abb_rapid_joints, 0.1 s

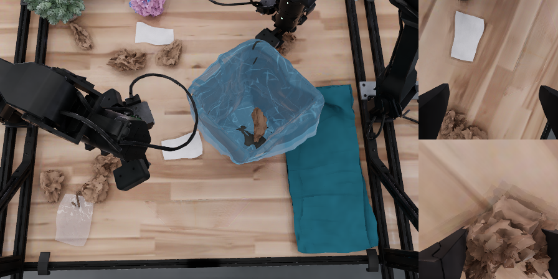R joints -41 110 64 -44 0 3, 214 -221 17, 0 -1 -100, 72 -70 0, 51. L joints -24 93 90 -67 -7 -47, -135 117 219, -2 -33 -94, -92 -37 15, 70. Camera -286 -10 875, 24 -1 -97, -2 -100 1
T_ROB_R: MoveAbsJ [-40.6,109.6,63.8,-44.4,0.0,2.5], vmax, fine, tool0;
T_ROB_R: g_MoveTo 51.3;
T_ROB_L: MoveAbsJ [-23.5,93.3,90.5,-67.4,-7.3,-46.6], vmax, fine, tool0;
T_ROB_L: g_MoveTo 69.9;

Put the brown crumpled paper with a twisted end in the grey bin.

T_ROB_R: MoveAbsJ [-40.6,109.5,63.6,-44.4,0.0,2.5], vmax, fine, tool0;
T_ROB_R: g_MoveTo 10.0;
T_ROB_L: MoveAbsJ [-29.3,91.1,80.8,-68.5,-4.1,-61.1], vmax, fine, tool0;
T_ROB_L: g_MoveTo 79.8;
